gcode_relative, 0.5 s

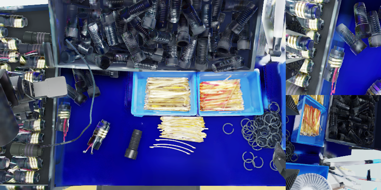R 271 -337 206, 79 21 -57, 24 -97 -2, 103. L 321 377 90, 2 10 -99, -97 -25 -4, 49. Camera 209 42 975, 18 1 -98, 7 -100 0

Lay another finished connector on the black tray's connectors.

T2 G91 G1 X-5.4 Y-19.6 Z-1.5 A-1.7 B-5.5 C28.6 S50.0
